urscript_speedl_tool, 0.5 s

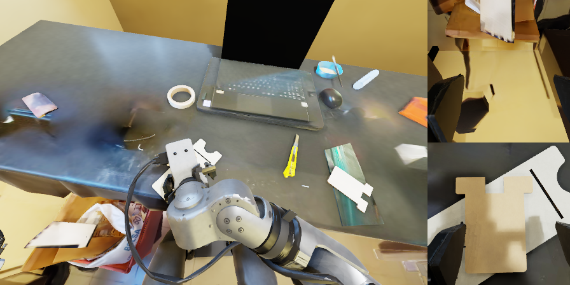R -45 344 90, -17 82 54, 95 -2 33, 79. L -467 376 -86, -32 95 4, -15 -1 -99, 78. Camera 381, 4 89 45, 100 -5 0

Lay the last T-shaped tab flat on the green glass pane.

speedl(in_tool([-0.001, -0.001, 0.001, 0.00, -0.01, 0.00]), a=5) # right
rq_move(0) # right
speedl(in_tool([0.000, -0.012, -0.023, 0.02, -0.01, 0.00]), a=5) # left
rq_move(0) # left
